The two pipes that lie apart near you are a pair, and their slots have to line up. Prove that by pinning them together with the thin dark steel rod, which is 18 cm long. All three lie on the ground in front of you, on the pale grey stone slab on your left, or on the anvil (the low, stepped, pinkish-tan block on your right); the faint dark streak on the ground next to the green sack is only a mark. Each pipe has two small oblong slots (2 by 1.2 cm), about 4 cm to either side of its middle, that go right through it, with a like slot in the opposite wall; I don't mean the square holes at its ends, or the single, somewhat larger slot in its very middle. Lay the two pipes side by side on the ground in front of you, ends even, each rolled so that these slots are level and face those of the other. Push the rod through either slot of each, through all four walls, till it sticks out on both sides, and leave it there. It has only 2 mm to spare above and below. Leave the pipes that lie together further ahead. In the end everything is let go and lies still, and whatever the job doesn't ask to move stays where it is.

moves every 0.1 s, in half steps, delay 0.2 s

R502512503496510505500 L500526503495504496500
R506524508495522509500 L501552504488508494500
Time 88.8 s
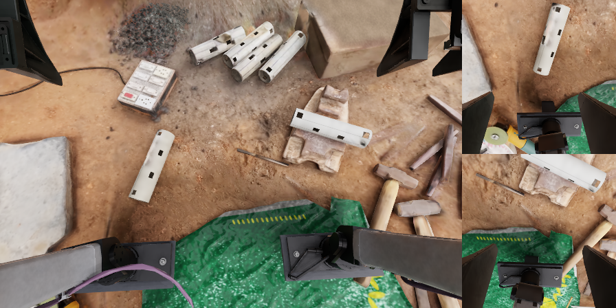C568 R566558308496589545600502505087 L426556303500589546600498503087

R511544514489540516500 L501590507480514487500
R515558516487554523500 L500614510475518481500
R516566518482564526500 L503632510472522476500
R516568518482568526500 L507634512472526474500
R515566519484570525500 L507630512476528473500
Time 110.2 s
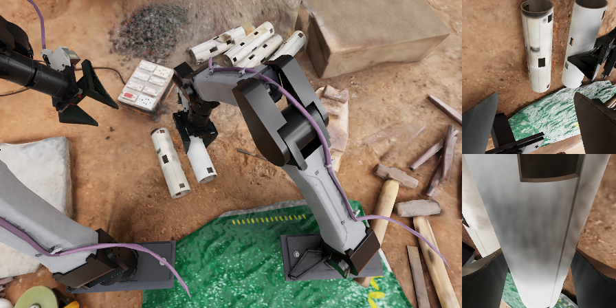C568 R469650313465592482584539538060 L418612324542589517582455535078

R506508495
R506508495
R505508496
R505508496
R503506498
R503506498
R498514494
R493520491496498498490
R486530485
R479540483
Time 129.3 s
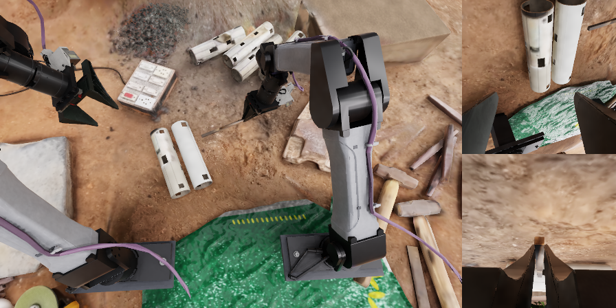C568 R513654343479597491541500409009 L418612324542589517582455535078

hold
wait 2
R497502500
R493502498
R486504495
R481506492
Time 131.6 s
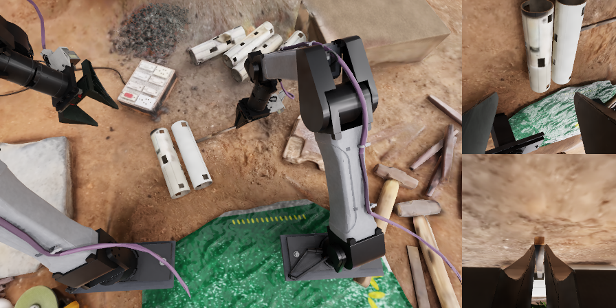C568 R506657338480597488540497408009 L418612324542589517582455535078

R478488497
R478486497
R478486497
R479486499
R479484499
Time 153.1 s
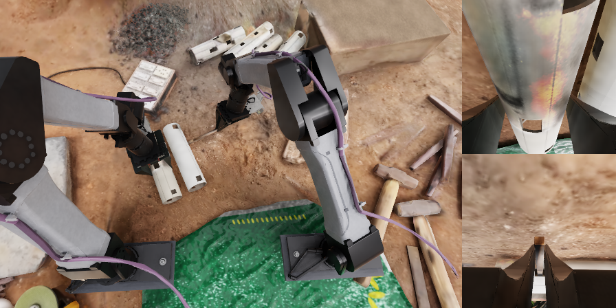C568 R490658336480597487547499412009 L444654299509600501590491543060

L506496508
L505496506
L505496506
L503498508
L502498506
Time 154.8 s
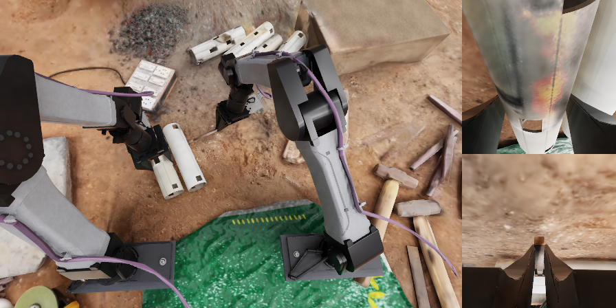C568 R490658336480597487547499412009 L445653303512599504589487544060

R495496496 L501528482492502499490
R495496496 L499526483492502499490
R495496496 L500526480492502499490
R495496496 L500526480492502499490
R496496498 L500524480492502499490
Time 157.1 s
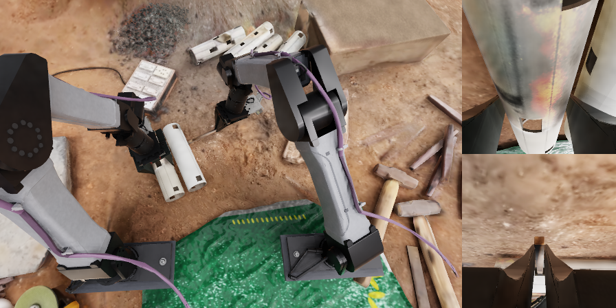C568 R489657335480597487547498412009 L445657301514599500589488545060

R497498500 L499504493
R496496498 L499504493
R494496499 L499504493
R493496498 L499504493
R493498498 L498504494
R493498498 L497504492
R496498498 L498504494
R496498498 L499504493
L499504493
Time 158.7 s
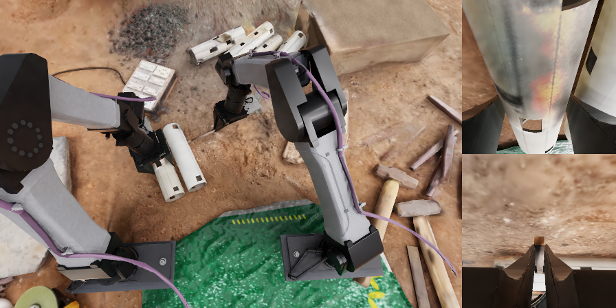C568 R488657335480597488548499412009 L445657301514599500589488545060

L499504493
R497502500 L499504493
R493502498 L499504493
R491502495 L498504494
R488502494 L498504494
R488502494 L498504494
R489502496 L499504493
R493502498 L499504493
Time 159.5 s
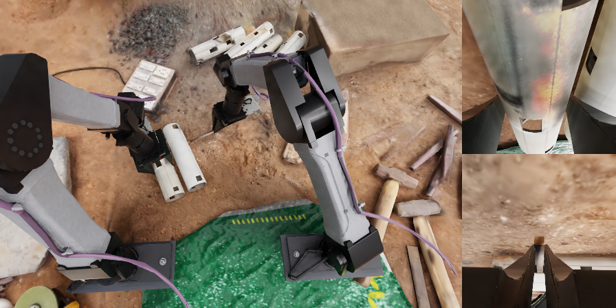C568 R487657334480597487547498412009 L445657301514599500589488545060

R494502499 L499504493
L498504494
L498504494
L498504494
L499504493
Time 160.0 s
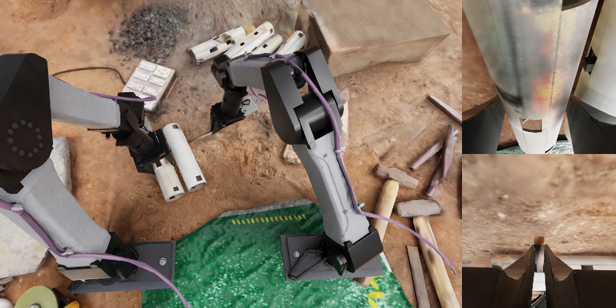C568 R485657333480597487547498412009 L445657301514599500589488545060

L499504493
L499504493
L498504494
L498504494
L498504494
L499504493
L499504493
L499504493
L498504494
R498502497500502500492 L498504494
R494502495500504500492 L498504494
R493502491 L498504494
R493498488499506498492 L499504493
R491496492 L499504493
R491496492 L499504493
R491494495 L499504493
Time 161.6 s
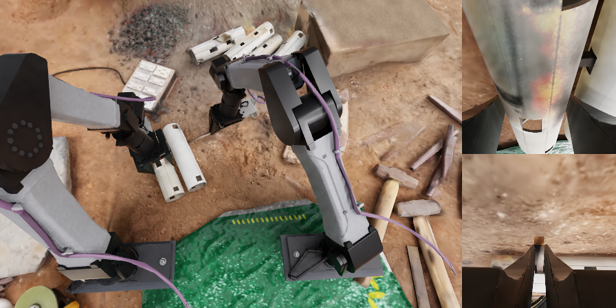C568 R484658332479597488546498411009 L445657301514599500589488545060

R491494495 L498504494
R492496493 L497504492
R492494496 L498504494
R491496495 L499504493
R491496495 L499504493
R491496495 L499504493
R492496496 L498504494
R494498495 L498504494
R494498495 L498504494
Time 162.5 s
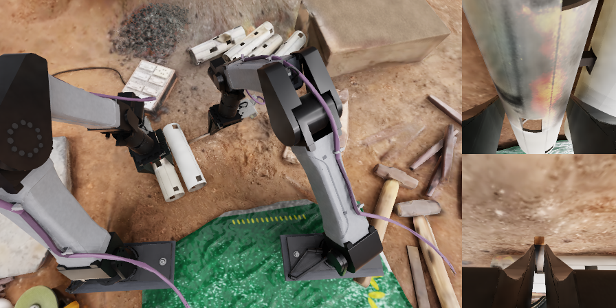C568 R483658332480597488545498411009 L445657301514599500589488545060

R494498495 L499504493
R494500495 L499504493
R494500495 L499504493
R495500496 L498504494
R493500498 L498504494
R493500498 L498504494
R493500498 L499504493
R493500498 L498504494
R493500498 L498504494
R493500498 L498504494
R493500498 L499504493
R493500498 L499504493
R496500498 L499504493
R497500500 L497504492
R500498500 L498504494
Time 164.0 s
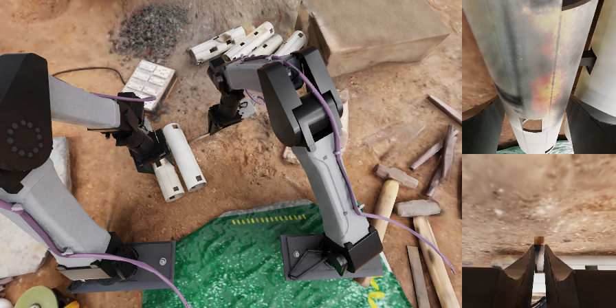C568 R484657332481597489544498410009 L445657301514599500589488545060

R501498502 L499504493
R504498502 L499504493
R504498502 L498504494
R504498502 L498504494
R504498502 L498504494
R504498502 L499504493
R504498502 L499504493
R504498502 L498504494
R504498502 L498504494
R504498502 L499504493
R504498502 L499504493
R504498502 L498504494
R504498502 L498504494
R503498500 L498504494
R504498502 L499504493
L499504493
L498504494
L498504494
L498504494
R504502502 L498504494
R505502504 L498504494
R507502502 L499504493
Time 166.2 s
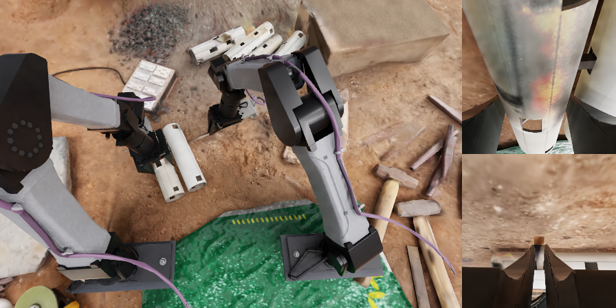C568 R483657332479597487544498410009 L445657301514599500589488545060

R504502502 L499504493
R500500500 L499504493
R496500498 L498504494
R493500498 L498504494
R492500496 L498504494
R492500496 L498504494
R489500496 L499504493
R490500497 L499504493
R494500499 L499504493
R496500501 L498504494
L498504494
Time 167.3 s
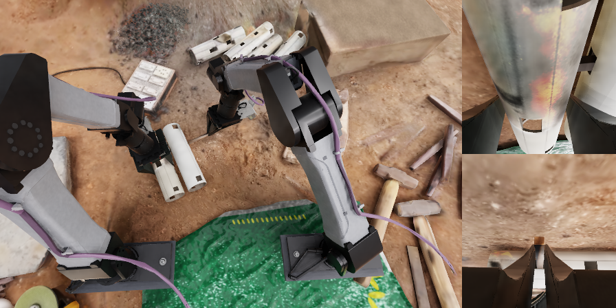C568 R482657331479597487545498411009 L445657301514599500589488545060

L498504494
L498504494
R502500506 L499504493
R505500506 L499504493
R504500505 L498504494
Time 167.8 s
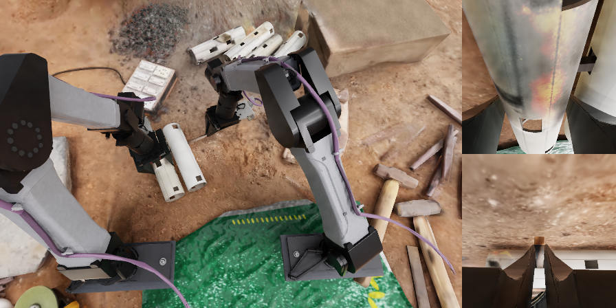C568 R481657330479597487545498411009 L445657301514599500589488545060

R504500505 L497504492
R502500506 L498504494
R501500504 L499504493
R501500504 L499504493
R501500504 L498504494
R498500501 L498504494
R496500501 L498504494
R488502497 L499504493
R482504493 L499504493
R478504492 L498504494
R474504490 L498504494
R474504490 L498504494
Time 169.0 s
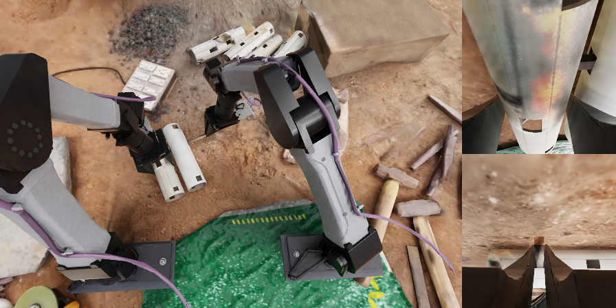C568 R480657330480597488544498410009 L445657301514599500589488545060

R475504491 L498504494
R475504491 L499504493
R474502492 L499504493
R473502491 L498504494
R471502492 L498504494
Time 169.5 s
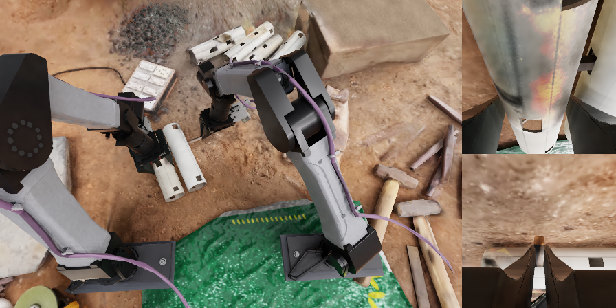C568 R477657328481597488544498410009 L445657301514599500589488545060

R471504492 L498504494
R471504492 L498504494
R479506493 L498504494
R482508493496498505492 L499504493
R485508494496498505492 L499504493
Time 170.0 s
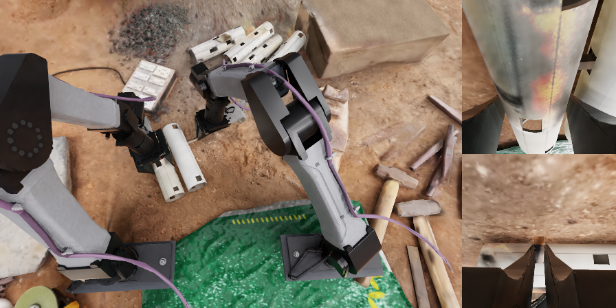C568 R473656327482598490544499410009 L445657301514599500589488545060

R488506497496498505492 L499504493
R488508497496498505492 L498504494
R488508497496498505492 L497504492
R488506497496498505492 L498504494
R489508496496498505492 L499504493
R491506495495498504492 L499504493
R492506493495500504492 L498504494
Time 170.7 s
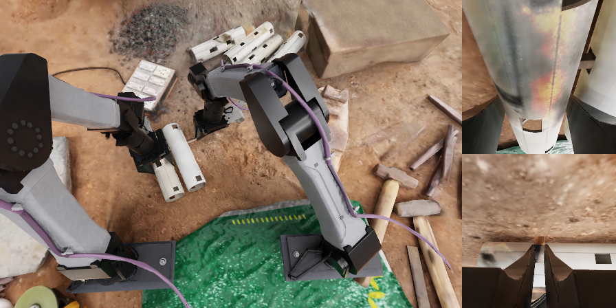C568 R472656327482598490544499410009 L445657301514599500589488545060

R497506492 L498504494
R501504492 L498504494
R501504492 L499504493
R501504492 L499504493
R502504493 L498504494
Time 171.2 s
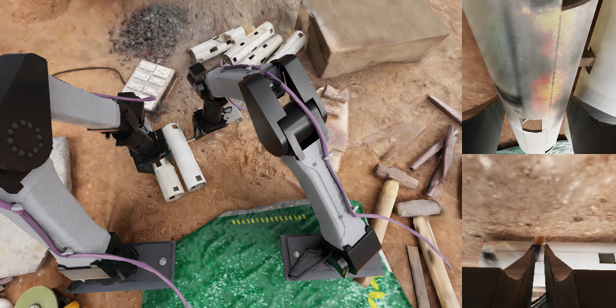C568 R471657327480597490544499410009 L445657301514599500589488545060

R502504493 L498504494
R501504494 L498504494
R502504496 L498504494
R502504496 L498504494
R503502498 L499504493
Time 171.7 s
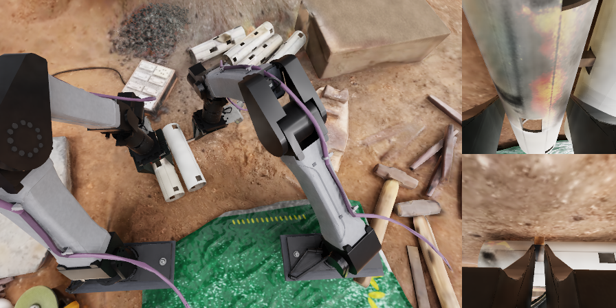C568 R471657327480597489544499410009 L445657301514599500589488545060

R503502498 L499504493
R503502498 L499504493
R503502498 L498504494
R503502498 L497504492
R503502498 L498504494
R505502496 L499504493
R505502496 L499504493
R504502495 L498504494
R503502498500500500492 L498504494
R500500500 L498504494
R497500500 L499504493
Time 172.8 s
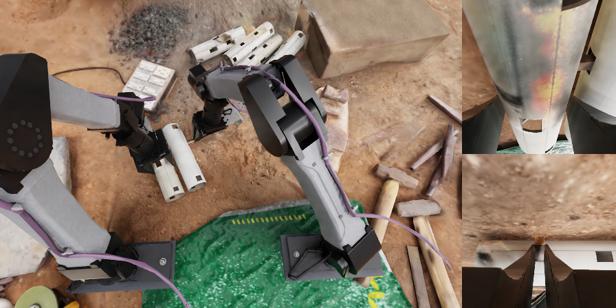C568 R471657325479597487544498410009 L445657301514599500589488545060

R494498499 L499504493
R493498498 L498504494
R493498498 L498504494
R493500501 L498504494
R497500502 L498504494
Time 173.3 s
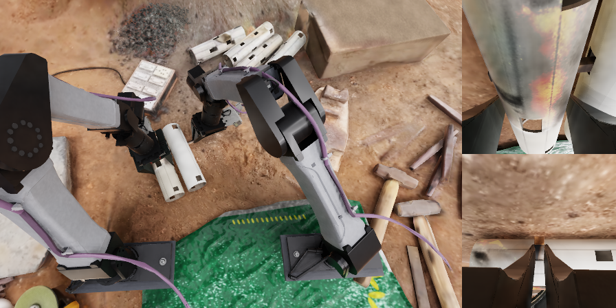C568 R470657324478597486545497411009 L445657301514599500589488545060

R499500506 L498504494
R502500506 L498504494
R503500508 L499504493
R503500508 L499504493
R503500508 L498504494
R503500508 L498504494
R503500508 L498504494
R502500506 L499504493
R502500506 L499504493
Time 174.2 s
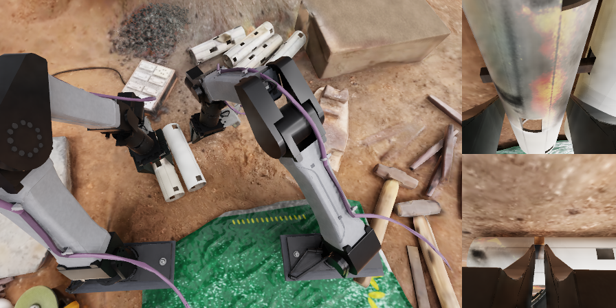C568 R469657324478597486545498411009 L445657301514599500589488545060

R504500505 L498504494
R502500506 L498504494
R501498504 L498504494
L498504494
L498504494
L499504493
L499504493
L499504493
L498504494
L497504492
L498504494
R496498501 L499504493
R493498501 L499504493
R488498497 L498504494
R484498495 L497504492
R481500492 L498504494
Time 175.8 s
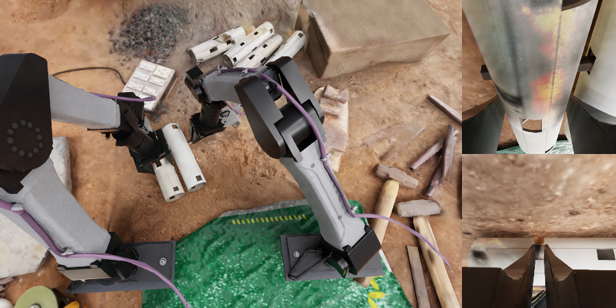C568 R469657324478597487544498410009 L445657301514599500589488545060

R481500492 L499504493
R485500494 L499504493
R490500497 L498504494
R493500498 L498504494
R494500499 L498504494
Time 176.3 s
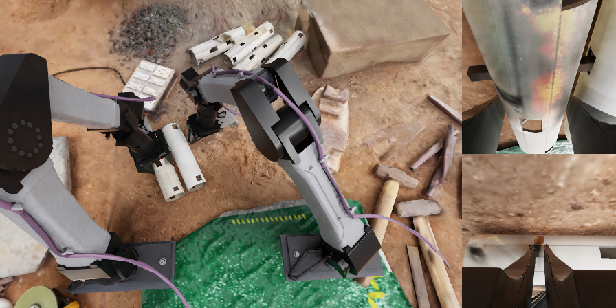C568 R467657323479597488545498411009 L445657301514599500589488545060

R493500498 L499504493
R494500499 L499504493
R496502498 L498504494
R498504497 L498504494
R499502496 L498504494
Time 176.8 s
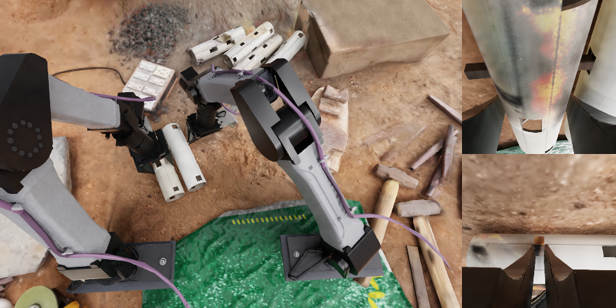C568 R466657324479597489544499410009 L445657301514599500589488545060

R499502496 L498504494
R499504496 L499504493
R499504496 L498504494
R499502496 L498504494
L498504494
L499504493
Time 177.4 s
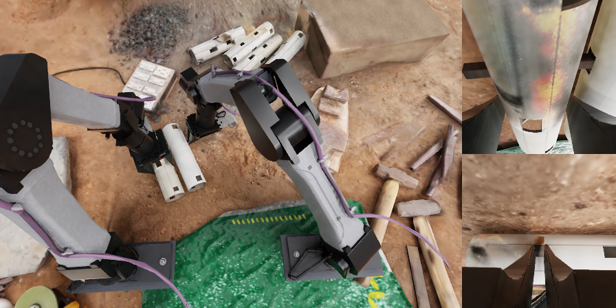C568 R466657323479597488544499410009 L445657301514599500589488545060

L499504493
L499502496
L499500498500500500490
R502500499500500500518 L497500500500500500514
R502500499499500498518 L499502498500500500510
R502500499499500498515 L500502500500500500508
L502494509
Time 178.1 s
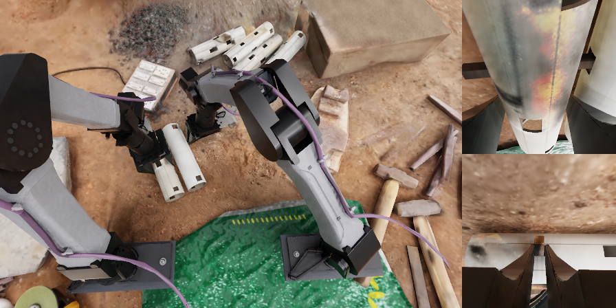C568 R466657323478597488544499410018 L445657300514599500589488544065

L501492514503492500500
L501492514504492502500
R508496507 L498480514504494502500
R515490509 L497470512504494502500
R529474515 L492446516506496501500
R541458524 L489422521508496501500
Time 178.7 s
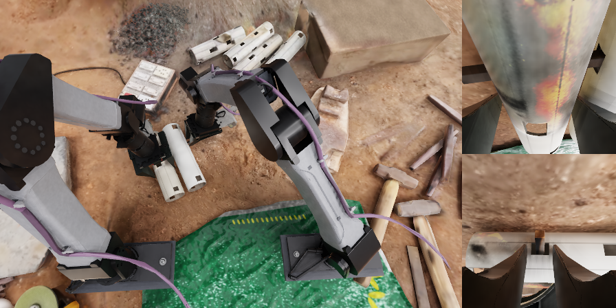C568 R466657323478597487544498410026 L445658299514599498590488543069

R549430530504498502510 L473402536512496499500
R554402544508500504510 L458394553518496497500
R555368551512500506518 L438394571524498489500
R553352552513498507513 L429394575528500484500
R545360551515498509514 L420398580530502480505
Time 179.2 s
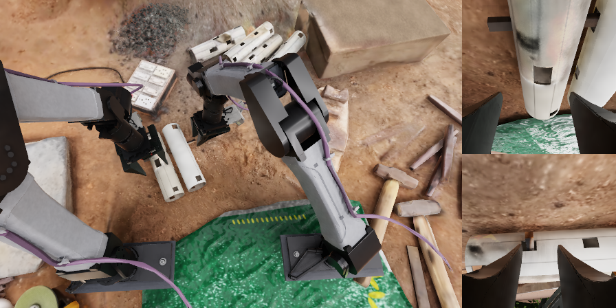C568 R473651323482597482544492411038 L441644299516599496588488546069

R538376549516496508508 L418400581530506477505
R532404538513496507508 L415400583532508476506
R526422530512496506500 L416406580532508476500
R521438524511498504500 L429426568526508478500
R518444524511500504500 L441438558524508479500
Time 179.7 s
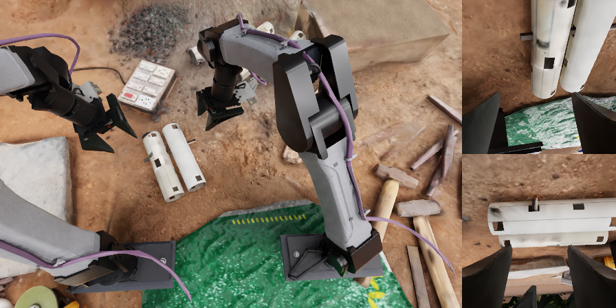C568 R481632329481597483545493411058 L422623313529595510583470547076

R514450522512500506500 L458452547519508483500
R514454522512500506500 L465462540517506487500
R513456520511500504500 L476472531514504489500
R513458520511500504500 L484478525512504493500
R512458519511500504500 L491484517509502495500
